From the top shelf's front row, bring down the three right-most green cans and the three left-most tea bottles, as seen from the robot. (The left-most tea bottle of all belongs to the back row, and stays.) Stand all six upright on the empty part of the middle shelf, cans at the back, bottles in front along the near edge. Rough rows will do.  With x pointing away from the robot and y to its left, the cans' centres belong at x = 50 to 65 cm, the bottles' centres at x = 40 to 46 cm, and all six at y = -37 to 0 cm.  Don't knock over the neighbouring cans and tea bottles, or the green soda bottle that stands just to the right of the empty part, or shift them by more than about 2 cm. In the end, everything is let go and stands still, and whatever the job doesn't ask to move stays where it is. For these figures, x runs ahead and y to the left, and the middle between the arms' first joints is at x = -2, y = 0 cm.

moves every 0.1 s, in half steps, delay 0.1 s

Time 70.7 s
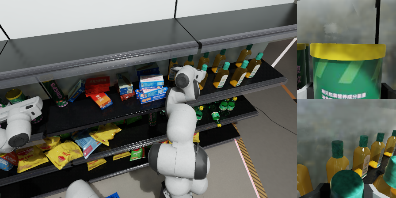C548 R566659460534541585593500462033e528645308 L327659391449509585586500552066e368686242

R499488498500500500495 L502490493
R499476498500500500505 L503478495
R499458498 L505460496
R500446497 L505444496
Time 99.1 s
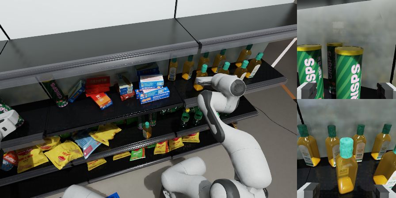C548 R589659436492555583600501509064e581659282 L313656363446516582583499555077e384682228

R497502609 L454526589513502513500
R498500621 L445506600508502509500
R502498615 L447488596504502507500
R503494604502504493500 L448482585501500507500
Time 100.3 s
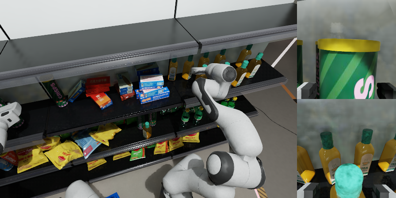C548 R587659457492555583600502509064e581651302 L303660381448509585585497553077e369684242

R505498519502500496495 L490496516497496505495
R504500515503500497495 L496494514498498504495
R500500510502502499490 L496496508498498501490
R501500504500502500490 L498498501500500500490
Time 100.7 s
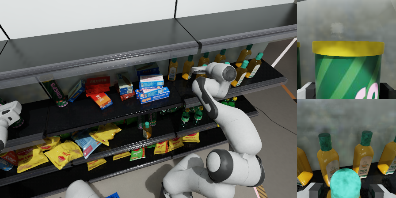C548 R588659460493554584600500509048e580651304 L302659383446509584584500554068e369682244

R500500500500500500490 L497502497500500500495
R502498496500500500490 L499502496500500500490
R501500494500500500490 L501502494500500500495
R501500494500500500490 L501502494500500500495
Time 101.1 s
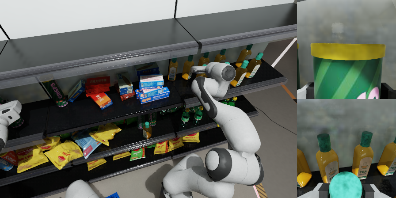C548 R588659460493554584600500509034e580650304 L302659383446509583584500555067e369681245

R501500494498500501490 L501502494500500500495e495512494
R501500494498500501495 L501502494500500500505
R501500494498500501495 L501502494
R501488494498500501495 L502490496
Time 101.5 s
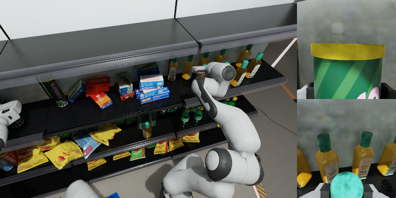C548 R588659460493554584600500509033e580650304 L302659383446509583584500555067e369681245

R501478494498500501505 L501478494
R499460496 L501460494
R496446495 L502444496
R495456497 L503450497
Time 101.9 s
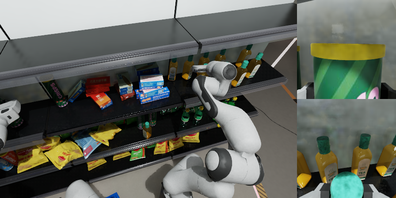C548 R588655460493554584600500508033e580650304 L302656383446508583584500555067e369681245

R495472497 L503466500
R494488499 L505482503
R494498499 L504490505
R494500499 L504490505
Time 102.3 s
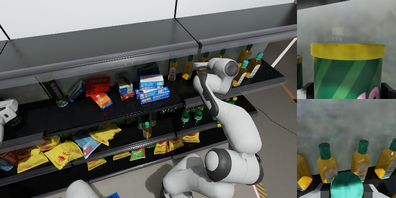C548 R589652460493554584600499508033e579650304 L301653382445508583584500555067e370681245

R494500499 L504490505
R494498499 L504490505
R494496499 L504494505
R496496501 L503496503
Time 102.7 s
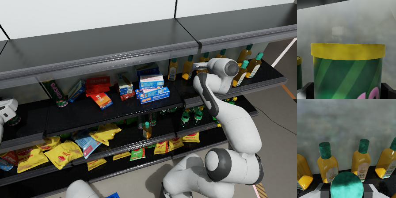C548 R588652459493555583600500509033e579650304 L302652383446509584584500554067e370680245

R497498500
hold
L497500497
L497500497
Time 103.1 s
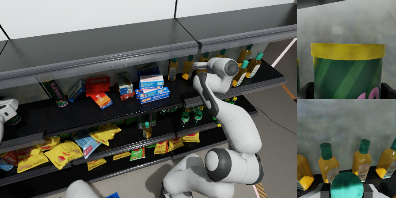C548 R588651460493555583600500509033e579650304 L302652383446509583584500555067e371679245

L497502497
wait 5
R505496481502498499500 L530496489
R508490462502496499500 L556490477502498499500
R508490462 L556492477
R512488446502492499500 L572494471
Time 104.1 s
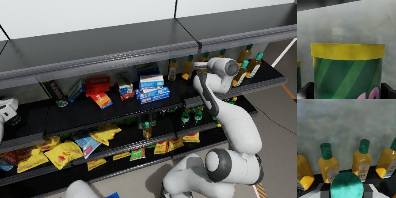C548 R588651458492555583600501509033e580651303 L306650381445509583584500555067e373679243

R515490436502490499500 L581496467
R516490425502488496500 L593496465500496500500
R511496434502490496500 L575498469
R510500430503488495500 L578498469
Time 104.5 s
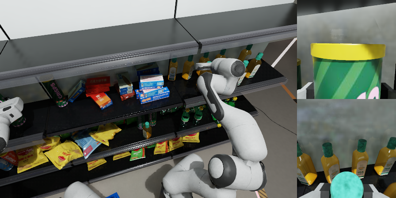C548 R591648452489555583599503511033e582653298 L316648378445509583583499556067e379677237

R509504426503486495500 L583496468501496502500
R509504420502486493500 L593494465
R507504430503488495500 L578494469
R507506427505488493500 L580494465
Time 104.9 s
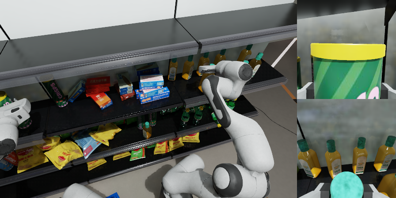C548 R592647444485555582599504516033e585657291 L327647375443510582582500557067e386675233

R506510422505486493500 L584494464503498500500
R507514417504484492500 L596492460
R504514429504486492500 L580492462
R504518427505486493500 L585492458
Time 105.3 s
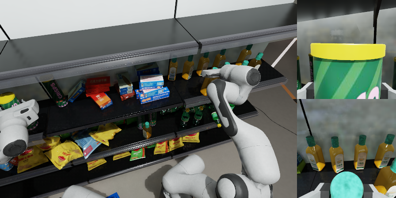C548 R594647435481555581598504521033e588662285 L338647373442511581581502558067e393674229

R504522427505486493500 L591492456507500499500
R503528422504484492500 L601492453507500499500
R502524433504486492500 L585492456507502499500e516556448
R499530433505486493500 L588494456507502499500e516558448
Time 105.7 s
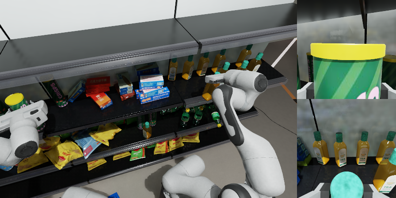C548 R595649427476555580596504527033e590668278 L350647371442511580581502559067e398675225

R498536432505484493500 L591496456507502499500
R495546429505484493500 L602496454509504498500
R497540440505486493500 L584496457508502501500
R495546444506486495500 L585498456508502501500
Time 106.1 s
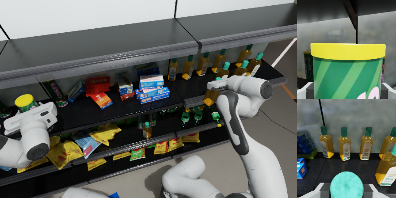C548 R595653419471556578595504532033e592674273 L362647369443511581582502558067e402677221

R495554447506484495500 L589500457507502499500
R494564448505484493500 L601500458507502499500
R496554457506486495500 L582498461508502501500
R493558460508486494500 L582502461508502501500
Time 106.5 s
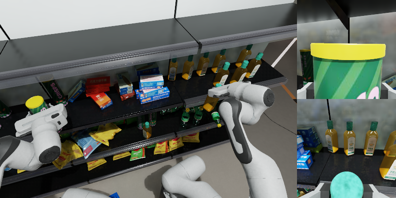C548 R595659414466556576592504538033e593680268 L374648368444512582582502557067e405679218

R491562464508486494500 L583506463508504501500
R489572465508486494500 L594506464508504501500
R490560469506488495500 L576502463508502501500
R489562470506488495500 L579506466508502501500
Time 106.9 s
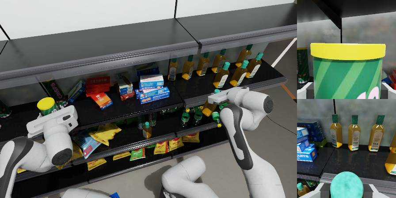C548 R594667411462556574590504543033e594686264 L386651368446512583584502555067e408681217

R487564472508488494500e497552468 L580508468508504501500
R486572473508486494500e496552467 L591512469508506501500
R488560476508490494500 L574508470510504502500
R487560477508490494500 L575510472510504502500
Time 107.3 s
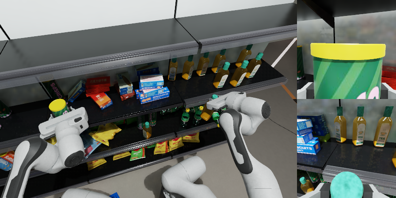C548 R593676408458556572588504548033e594690262 L398654368448512584585502553067e410681216

R485562479509488495500 L578512475508506501500
R485568481509488495500 L589516479508508501500
R486556483509490495500 L572508477508506501500
R483558486509490495500 L574512483508506501500
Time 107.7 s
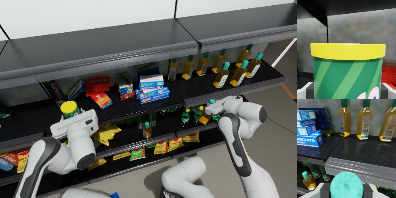C548 R592685407454556569585505552033e594694260 L409658369450512586586502550067e411681216

R481560487511490494500 L578514488508508501500
R480568488511488494500e489534478 L587520493508510501500
R484554490511490494500e488528479 L572514493507510499500
R482554491512490495500 L572516500507510499500
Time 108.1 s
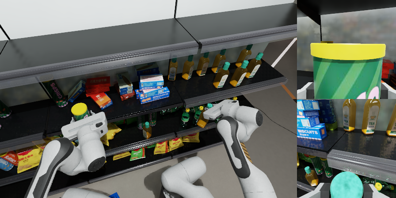C548 R590694406451557566582504557033e594696259 L419662369453511588588502547067e412680216

R479556494510490497500 L576520507507510499500
R476562496510490497500 L587524514506510501500
R479550497510492497500 L573518513506510501500e481474524
R479552499512492495500 L574520514504510502500e482468528
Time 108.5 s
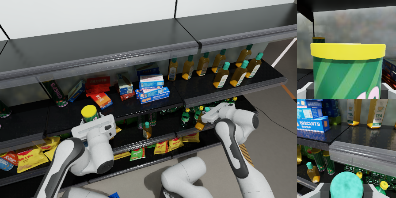C548 R588702406448557564579505561033e594697258 L429668371457511590590500543067e412678218

R478554502512492495500e498516491 L575522516504510502500
R475562505512490495500e501514494 L585526518507512502500
R480550504510492497500 L570516512508510504500
R478554508509492495500 L571520514508510504500
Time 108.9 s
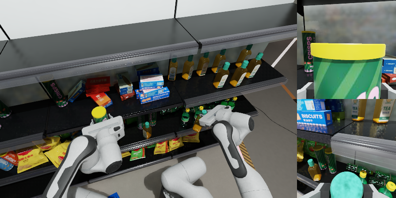C548 R585709407444555562576505564033e595699259 L440674374461513591592500539067e412672222

R477556513508492494500 L572522515509510505500
R475564520508490494500 L581526516509512505500
R478552521506492492500 L568518514509510505500
R476554525506492492500 L570522515509512505500
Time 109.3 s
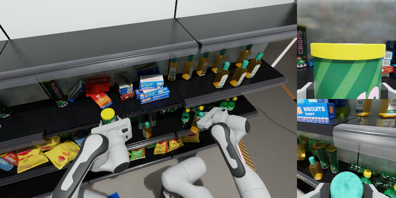C548 R583717408441553560573505568033e597700260 L449682376465513593593500536067e414667226

R477558529505492491500 L571524517509512505500
R474566532505492491500 L579528518511514504500
R480558527504492489500 L568518514511512504500
R476558528504492489500 L568522516511512504500
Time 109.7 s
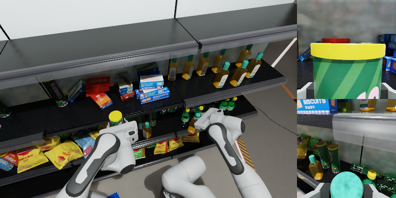C548 R579724412438552558570505571033e602700264 L457691379469514594595500531067e417661232

R475558529504492489500 L568526516511512504500
R471564531504492489500 L574536517511514504500
R476554528504494489500 L564524515511512504500
R470554527504492489500 L560532516511512504500
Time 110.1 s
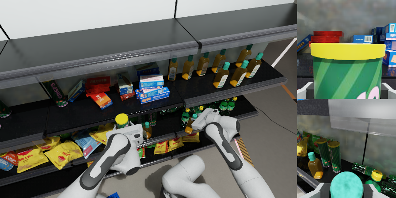C548 R576730415436552556568505573033e606699268 L464699380472514595596500528067e420656238

R468554527504492489500 L557536515511514504500
R463560528504492489500 L558548514511514504500
R469550523504494489500 L550534510511514504500
R463550521504494489500 L542542510511512504500
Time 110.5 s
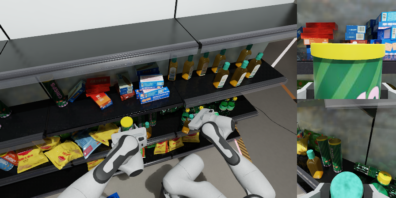C548 R571737419434552554565505576033e610698275 L468709382475514596597500525067e424651245

R458548519504492489500e524484548 L534548506511512504500
R453552521504492489500e526484554 L529560504513514503500
R459542516505494491500 L525546502510512502500
R454540517505494491500 L521552506510512502500
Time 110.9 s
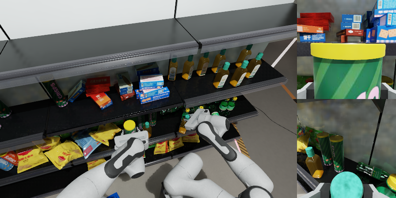C548 R566743422432553551562504578033e614698281 L470720382477514596597500523067e427647254

R449538514505494491500 L516554513511512504500
R442540514505494491500 L513562515513514503500
R451534509505494491500 L511548514511512501500
R447532508505494491500 L510550528510512502500
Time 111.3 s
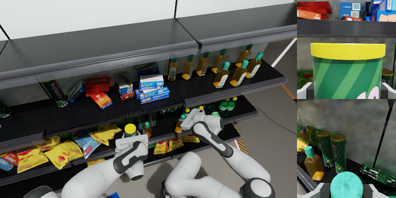C548 R558747425430552549559504580033e618697290 L470733384480513597598500521067e431644266

R444528507504494489500 L506548542510512502500
R438530507505494491500 L502552556511512501500
R449526504502496490500 L508538550510510500500
R444522502502498490500 L509534565507510499500
